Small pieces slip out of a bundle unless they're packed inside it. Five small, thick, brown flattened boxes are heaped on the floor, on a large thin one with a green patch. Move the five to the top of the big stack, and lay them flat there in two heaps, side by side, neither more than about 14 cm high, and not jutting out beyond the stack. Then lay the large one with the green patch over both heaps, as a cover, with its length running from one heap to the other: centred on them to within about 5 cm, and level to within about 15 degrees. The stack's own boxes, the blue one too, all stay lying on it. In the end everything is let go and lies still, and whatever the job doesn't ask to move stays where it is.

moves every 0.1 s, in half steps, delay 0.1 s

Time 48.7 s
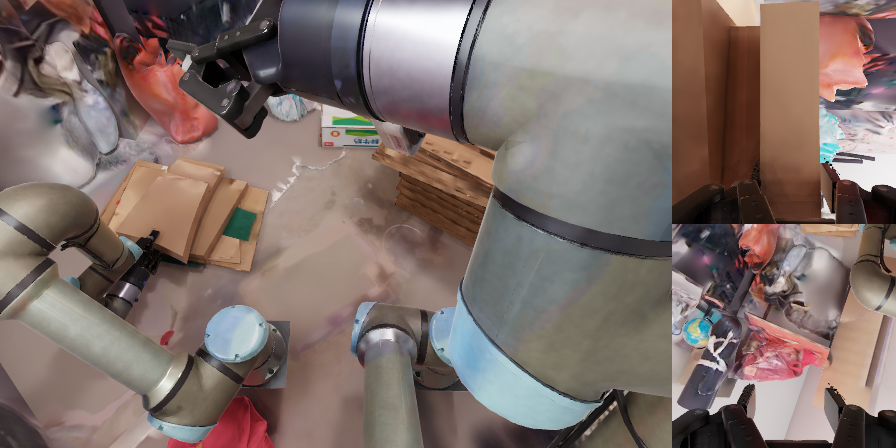C561 R472543317424531558453535419060 L365765385522514597502401514043

L502502500500500500461
L500500502500500500462
L500500500500500500462
L500500500500500500462
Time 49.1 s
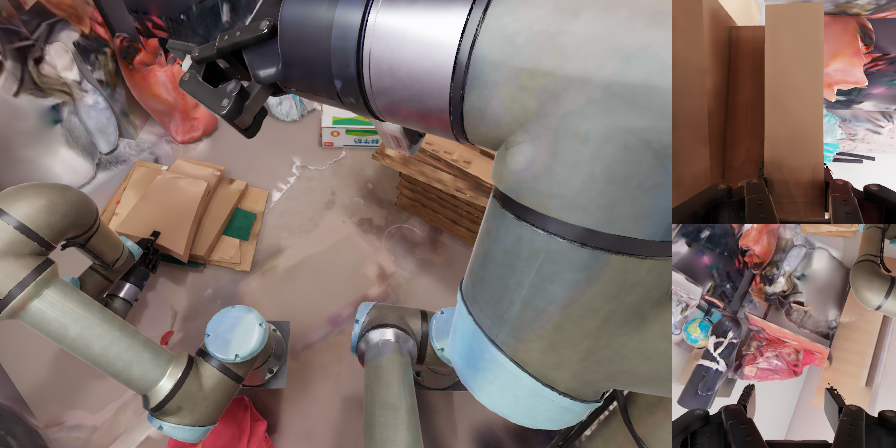C561 R472543317424531558453535419060 L365766385522514597502401514038

hold
hold
hold
hold
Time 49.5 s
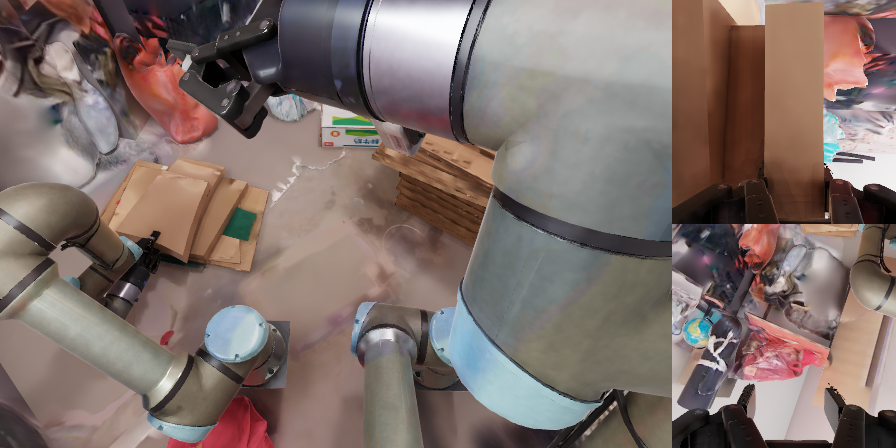C561 R472543317424531558453535419060 L366765385522514597502401514038

L500490500
L500478500
L500446500
L500424500
L514402505
L525398508500502498490
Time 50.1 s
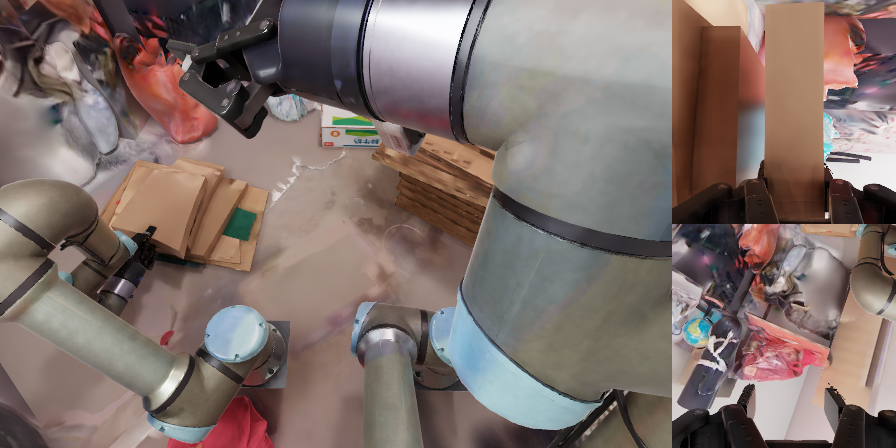C561 R472543317424531558453535419060 L366756385522514597502401514038

L556390519
L576386525498502496490
L597382533
L597382535496502496490
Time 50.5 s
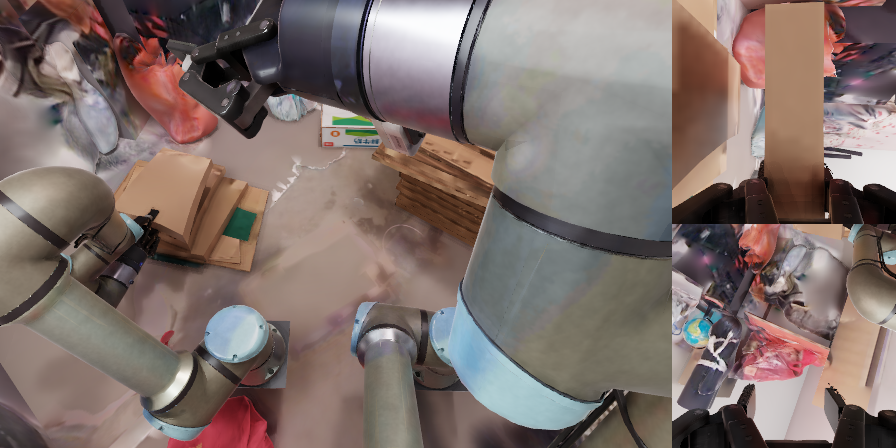C561 R472543317424531558453535419060 L376736389523514596500401515038

L599382536
L599380534
L599380534498502498490
L601380534498502496490
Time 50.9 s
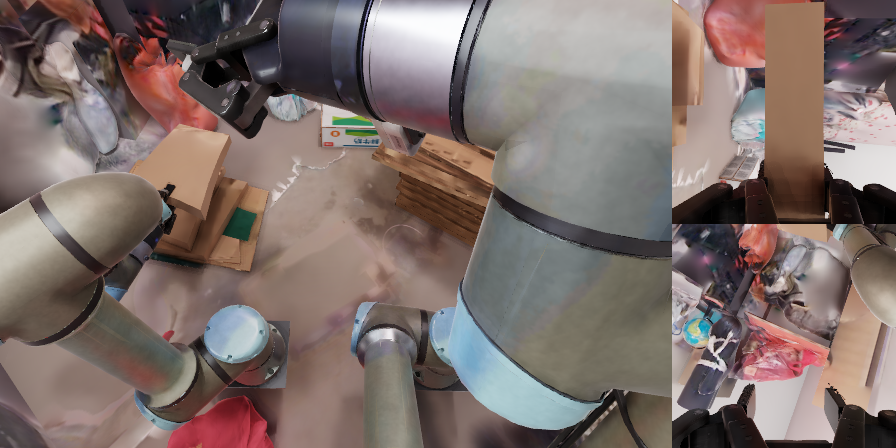C561 R472543317424531558453535419060 L395714395524516596499401516038

L601382534
L601382534498502496490
L601384534
L603384536498502496490
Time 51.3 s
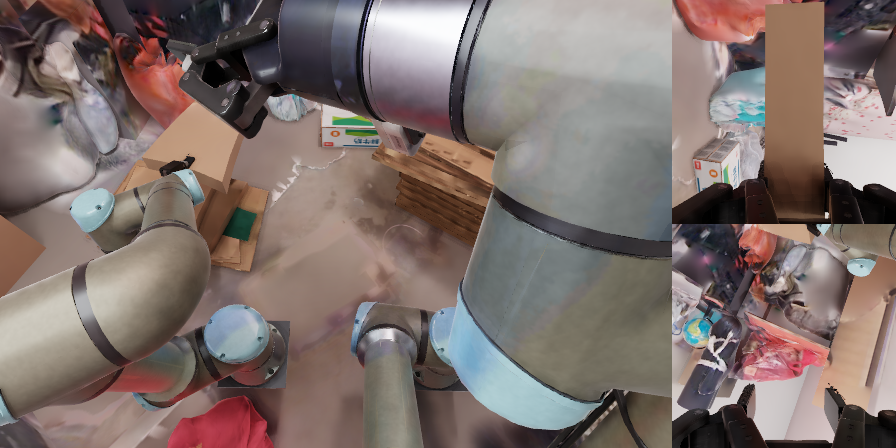C561 R472543317424531558453535419060 L413692401526516595497402518038

L609390538498502496490
L612392543498504496490
L618402545498506498490
L620408548500506498490
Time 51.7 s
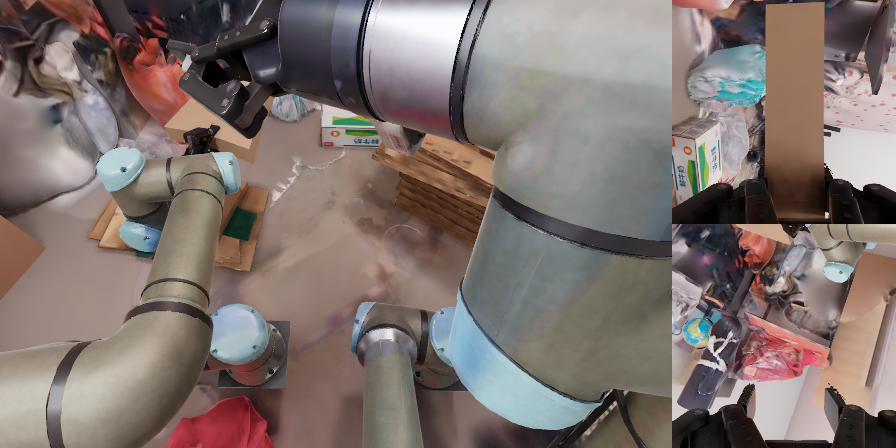C561 R472543317424531558453535419060 L433673408528517594494402519038

L628420550500508498490
L630426552500508498490
L635436557498510498490
L635444559498510498490
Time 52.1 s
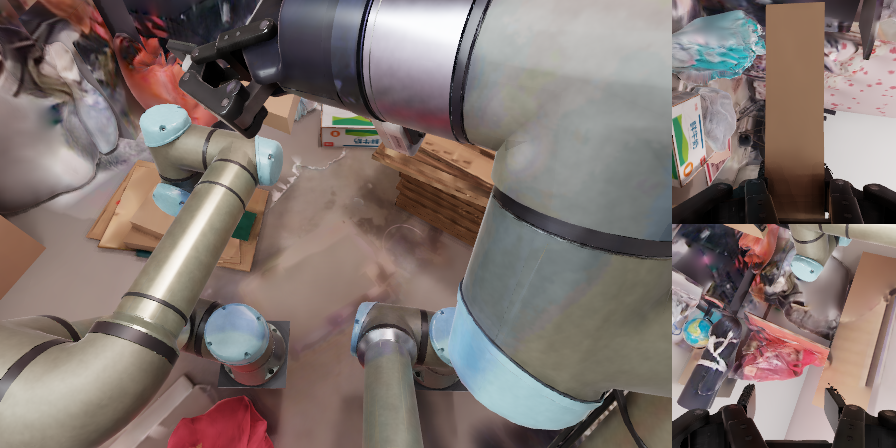C561 R472543317424531558453535419060 L457658418533517593494402520038

L639458561498510498490
L641464564500512500490
L642476566500512500490
L642480568500514500490
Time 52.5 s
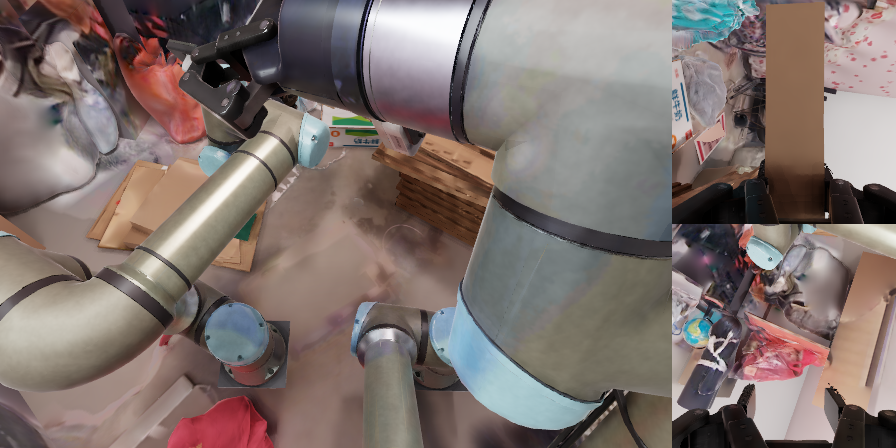C561 R472543317424531558453535419060 L482650429539517590495402521038

L644488566500514500490
L644490568500514500490
L644494568500514500490
L644492570500514500490
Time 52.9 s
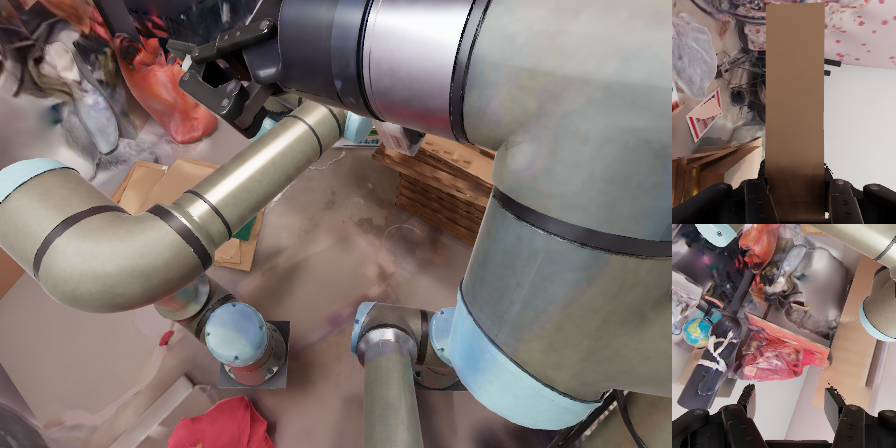C561 R472543317424531558453535419060 L508648442547517586497402521038

L642492566500514500490
L639494563500512500490
L622502544500510500490
L606510526500508500490
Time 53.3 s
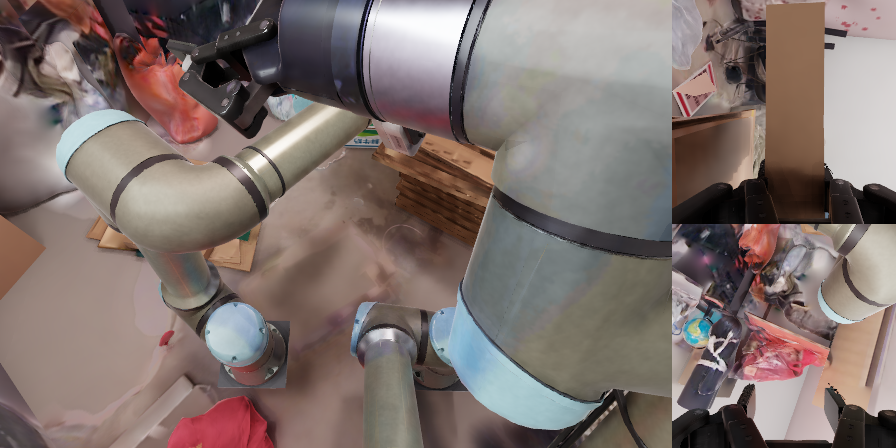C561 R472543317424531558453535419060 L534646454554517582498402521038

L584518502
L575522493
L566526478500502500490
L563530474
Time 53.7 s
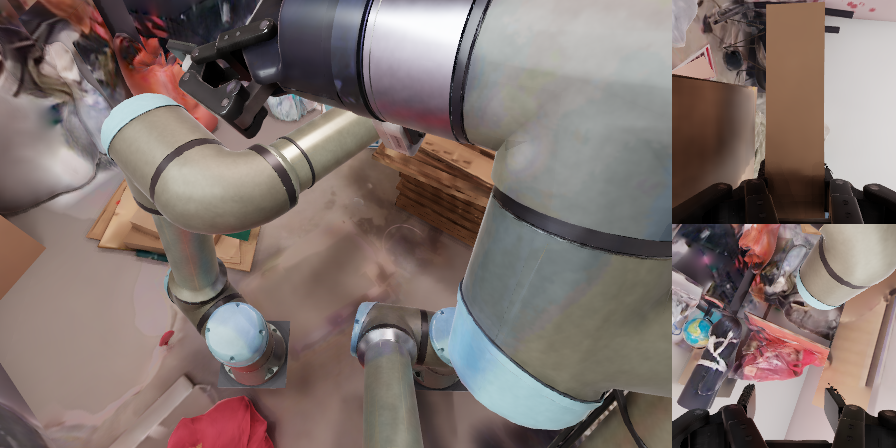C561 R472543317424531558453535419060 L550650454557517581499402521038

L557532467
L555534467
L545528474
L534522481
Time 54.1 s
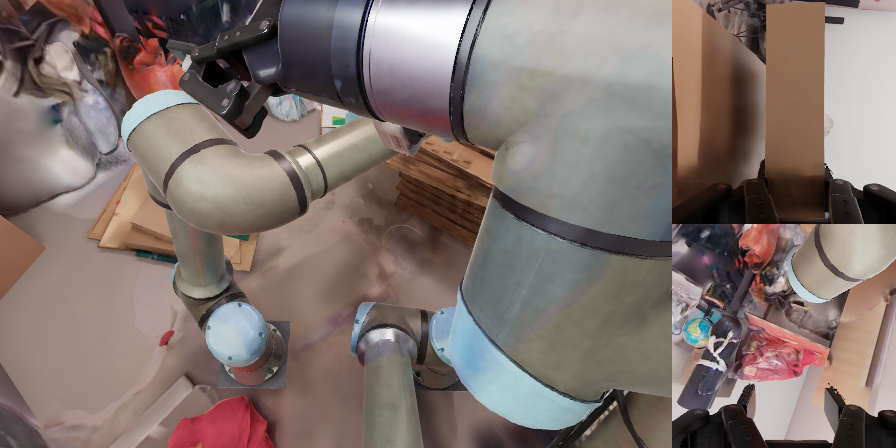C561 R472543317424531558453535419060 L560655449557517580499402521038

L515510491
L506504497
hold
hold
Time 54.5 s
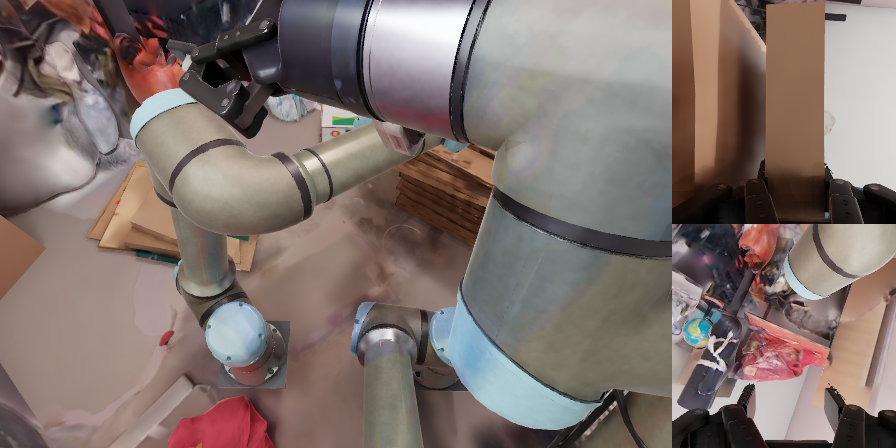C561 R472543317424531558453535419060 L563657447557517580499402521038

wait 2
L500502500
L500504500
L500506500
L500506500
L500506500
L500500500
hold
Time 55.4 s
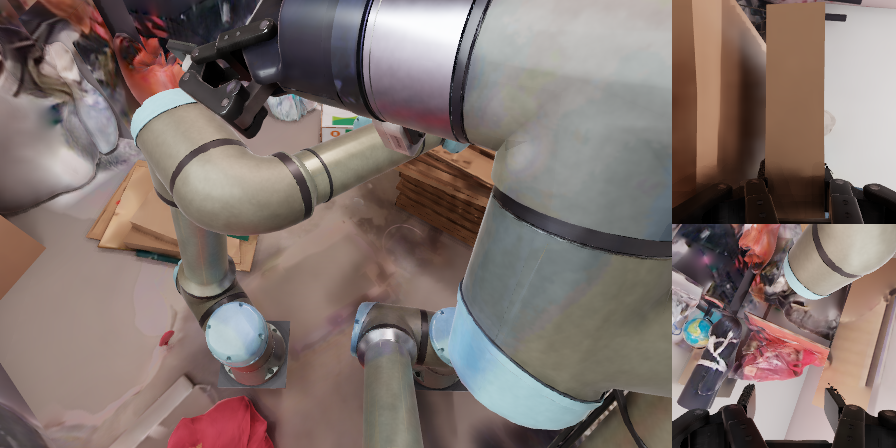C561 R472543317424531558453535419060 L563658447557517580499402521038

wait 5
L500498500
L500498502
L500496502
hold
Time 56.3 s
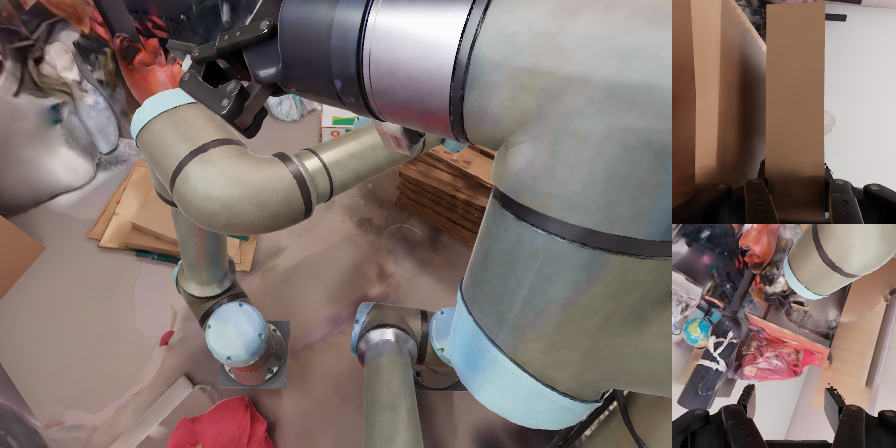C561 R472543317424531558453535419060 L563657447557517580499402522038

hold
L502498500
L502496500
L502496502
L500496502500500500514
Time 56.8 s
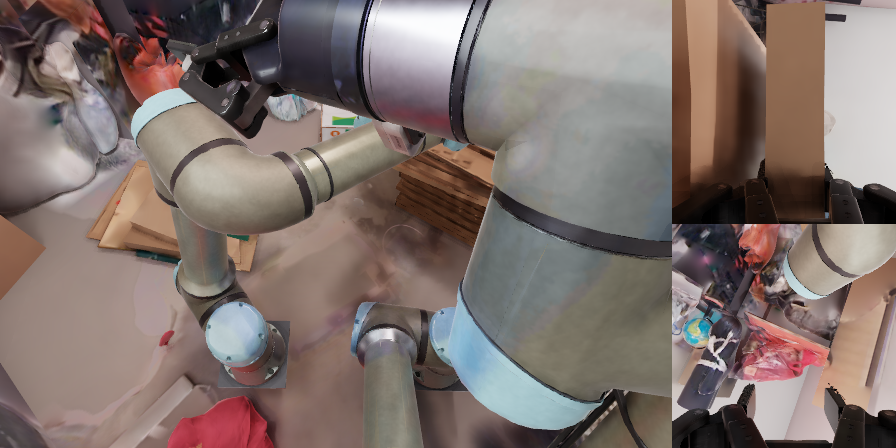C561 R472543317424531558453535419060 L564657447557517580499402522038

L502496502498500500512
L502496502493500505518
L502496504487500509513
L494496495485500513512
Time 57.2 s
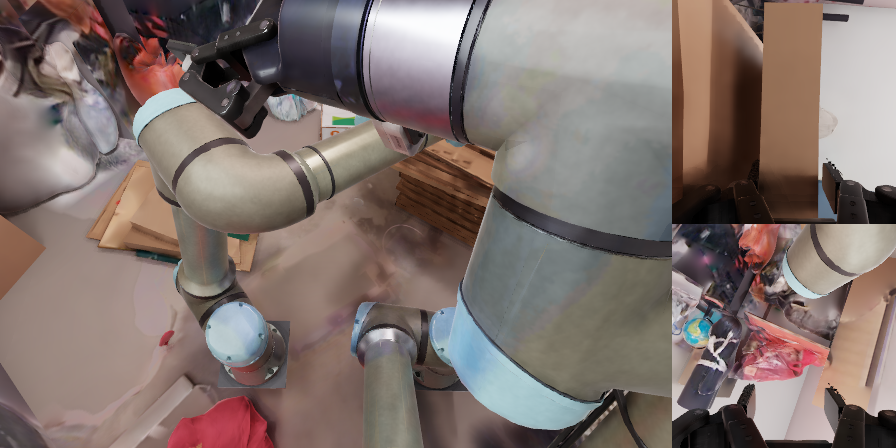C561 R472543317424531558453535419060 L564656448557520580501403524053

L489498487481500512506
L475500465487500509506
L468498453494500503500
L458496440
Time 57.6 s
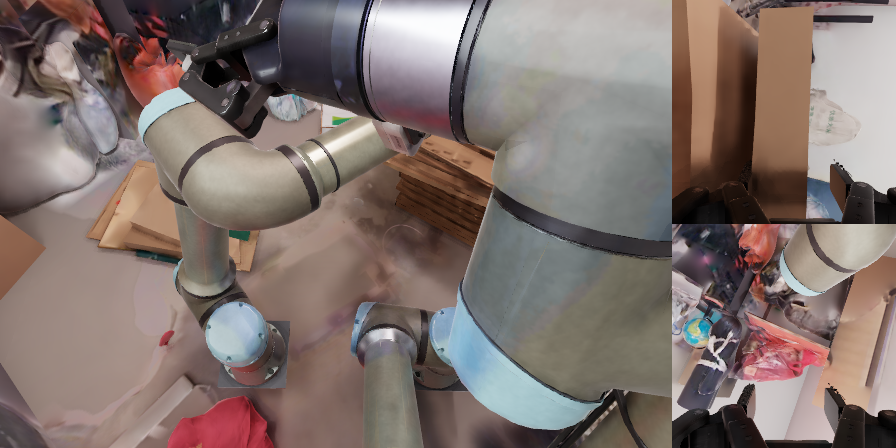C561 R472543317424531558453535419060 L561656444555531577507406533062

L458488440
L467488451
L476488462
L488494481
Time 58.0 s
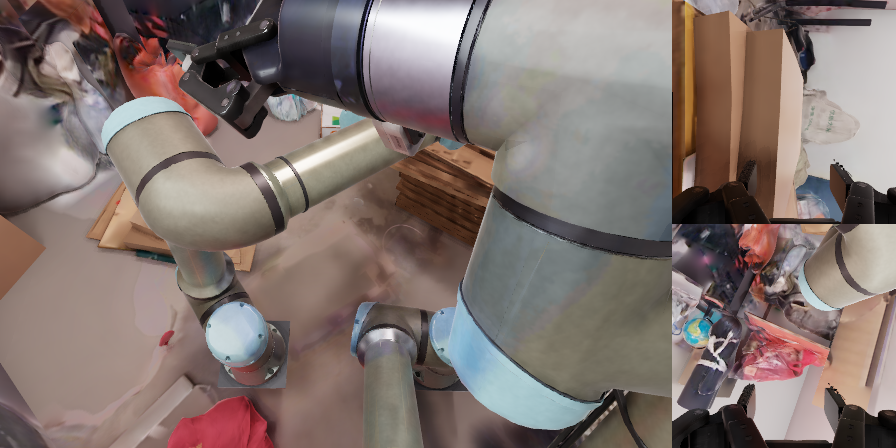C561 R472543317424531558453535419060 L554654435555531577507406533062

L493498491
hold
hold
L489500491
L477500484502498500500
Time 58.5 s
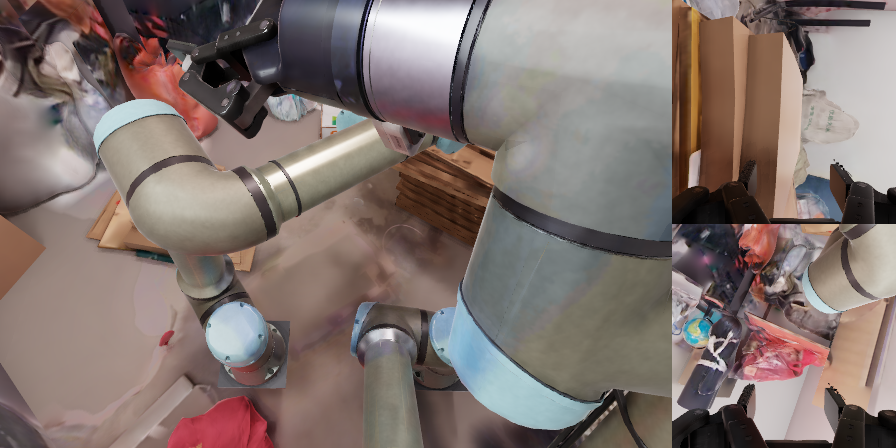C561 R472543317424531558453535419060 L553654433555531577507406533062

L445494465506494503500
L424492453508492503500
L392488431508488505494
L377488424508488505494
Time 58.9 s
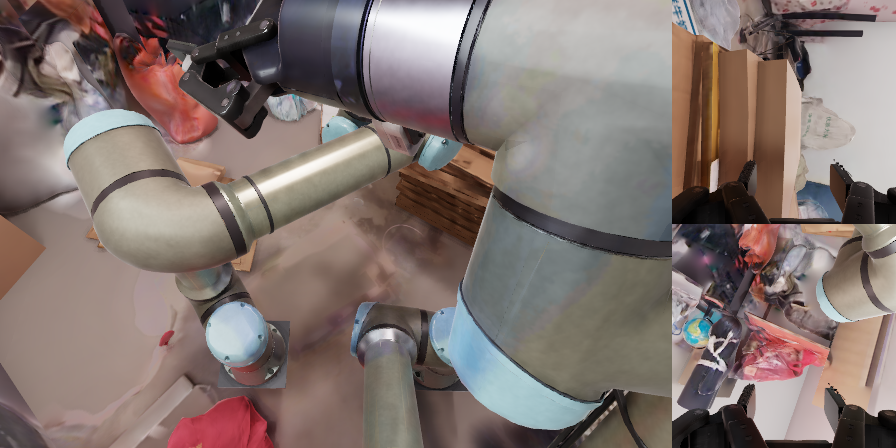C561 R472543317424531558453535419060 L542653427552530580507405530062

L363490417509486507491
L361492423509488507500
L358500430507488507494
L353506440504490504500
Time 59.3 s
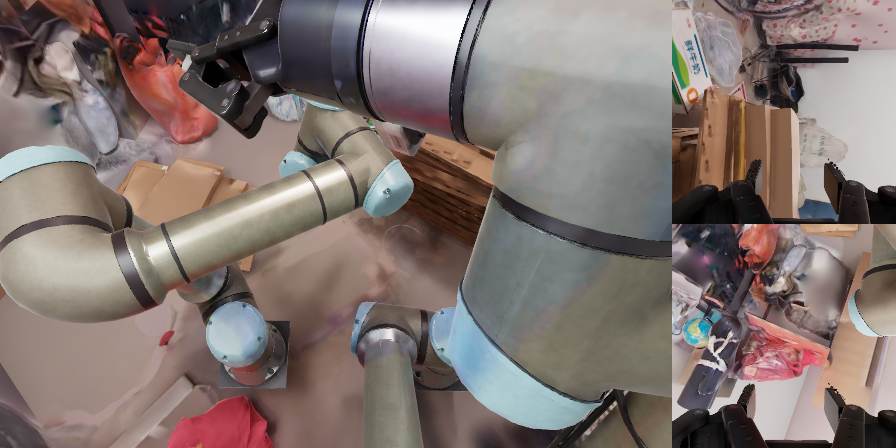C561 R472543317424531558453535419060 L518652412544527586509404526053

L350518452502492504500
L347524461500494504500
L354532476497498506500
L359536487493500505500
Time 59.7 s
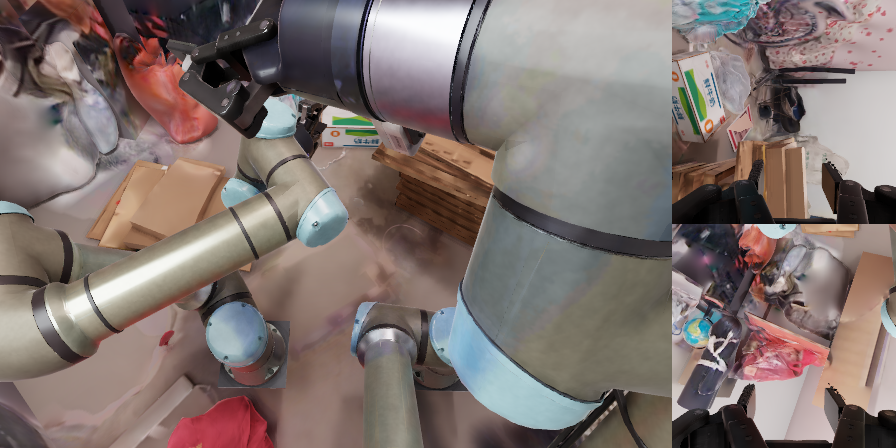C561 R472543317424531558453535419060 L490655404539527588510404525050

L372538496494500503500
L382536499494500503500
L390538500494502503500
L387538501492502503500
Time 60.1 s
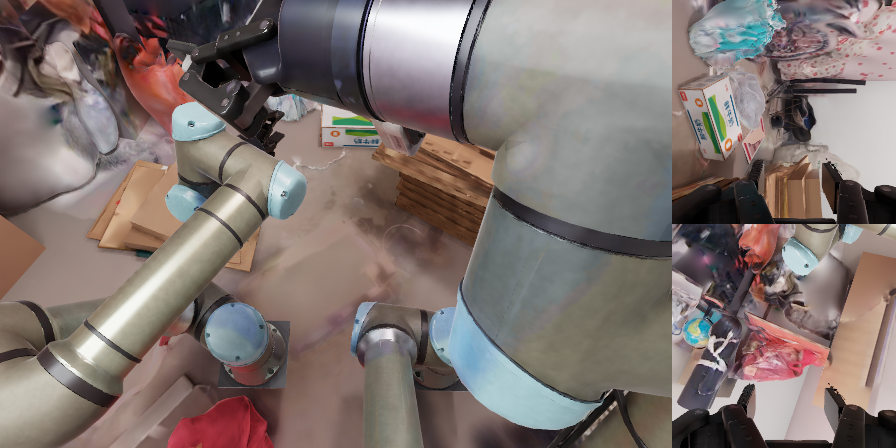C561 R472543317424531558453535419060 L467662403538532587513405529050

L383538501494502501500
L381538503494502503500
L369542502494502503500
L361544503491502505500
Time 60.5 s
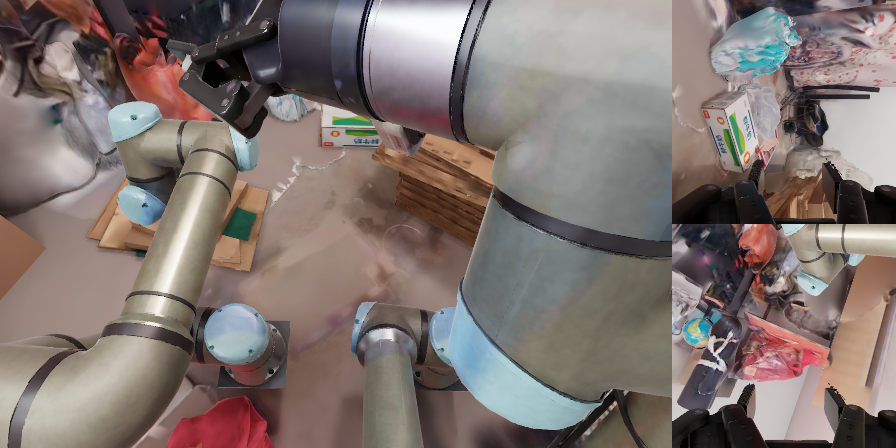C561 R472543317424531558453535419060 L445669403539537585515407533050

L352554498489500505500
L354562496487500505500
L358574493487500505500
L362580489485502505500
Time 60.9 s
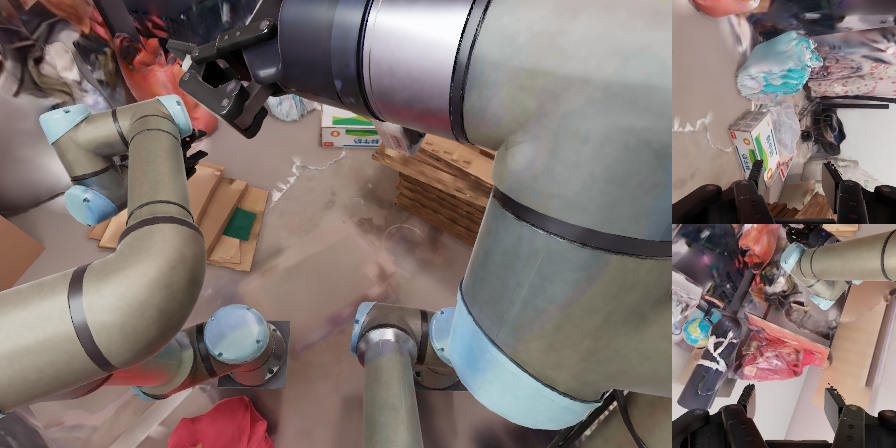C561 R472543317424531558453535419060 L419679403538543582518410539050

L371592484483500506500
L375598480483500506500
L388610475481498508500
L392616472481498508500
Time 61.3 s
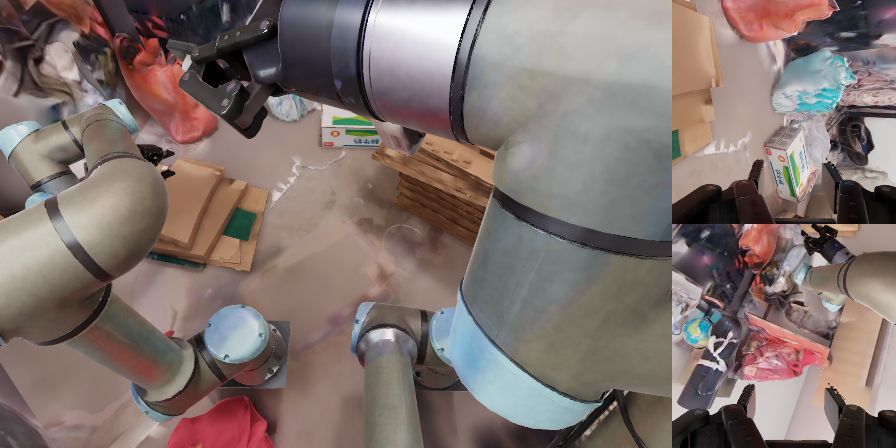C561 R472543317424531558453535419060 L395696400536553577522415548050

L405626465477496510500
L411630463477496510500
L421634460477496510500
L423638461477498510500
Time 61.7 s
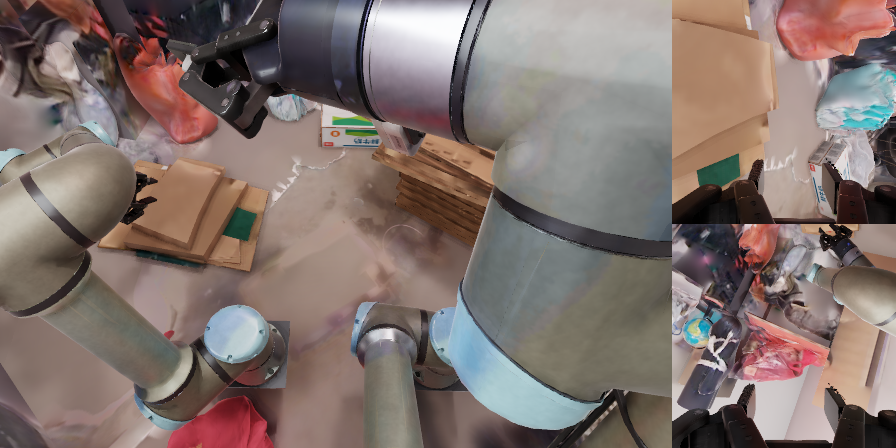C561 R472543317424531558453535419060 L378719394531565569526424560050

L426638459475498510500
L426638459475496510500
L435620462479496510500
L443606466483496508500
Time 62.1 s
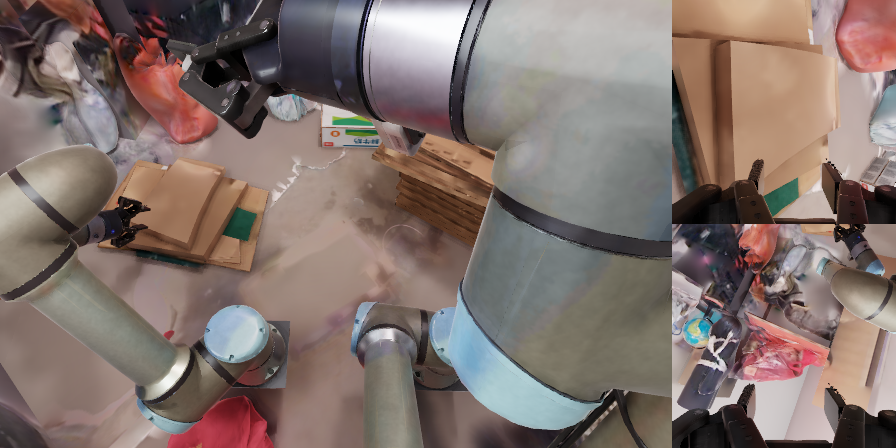C561 R472543317424531558453535419060 L364743386525577559529436571050

L462572478487498507500
L473550485492498503500
L488520495
L494510499
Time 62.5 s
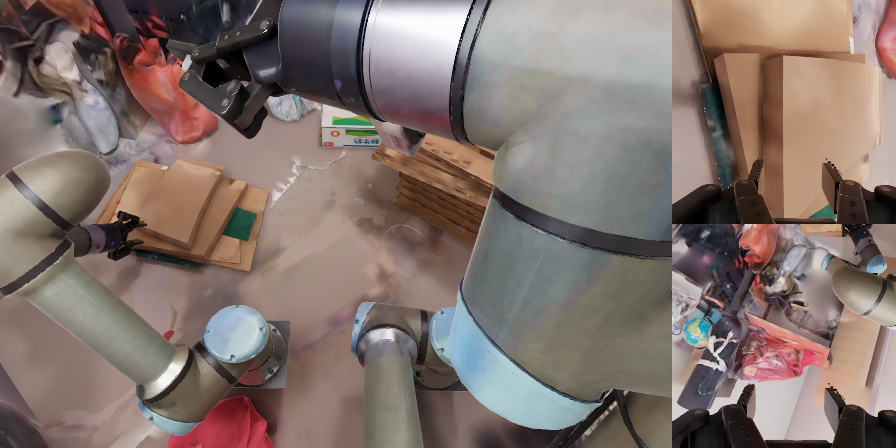C561 R472543317424531558453535419060 L357756382521582554530442576050

hold
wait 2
L504508504
L505518511
L511542527
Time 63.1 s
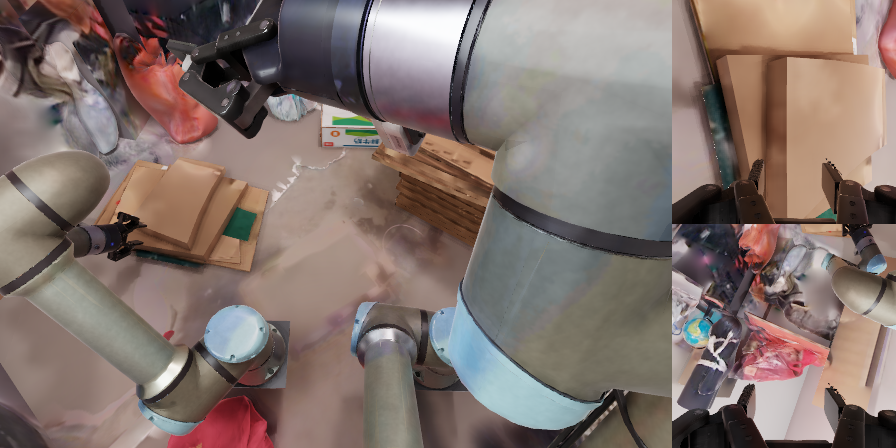C561 R472543317424531558453535419060 L357757383521582553530443576050

L517560538
L518566542500502500505
L517560538500502500505
L513550533500500500505
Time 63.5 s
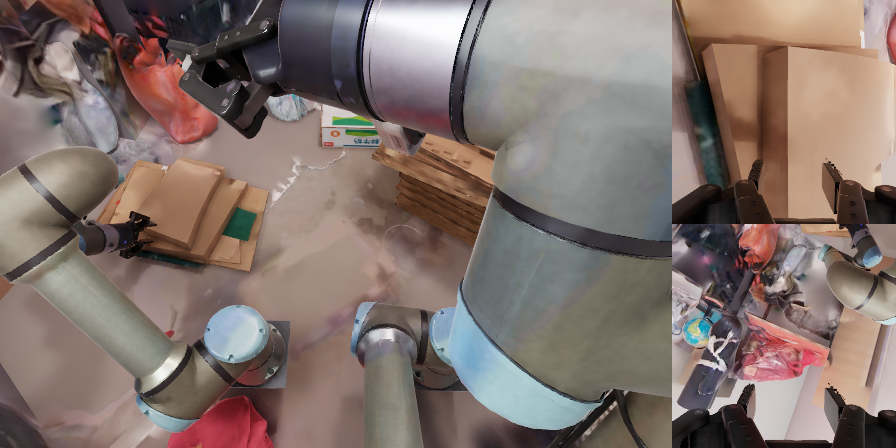C561 R472543317424531558453535419060 L359767389521582553530443576052

L511544529
L508534521
L506528517
L505514511500502500460
